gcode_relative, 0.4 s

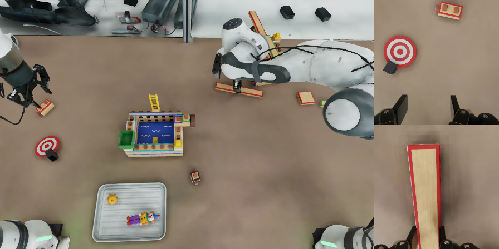R 656 -238 21, -6 -25 -97, 98 -19 -1, 31. L 439 496 241, -1 -1 -100, 94 -33 0, 58. Camera 11 -1 904, 45 0 -89, 2 -100 1

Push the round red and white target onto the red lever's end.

T1 G91 G1 X-2.3 Y3.5 Z27.0 A0.0 B0.0 C0.0 S0.2
T2 G91 G1 X0.0 Y0.0 Z0.0 A0.0 B0.0 C0.0 S57.7
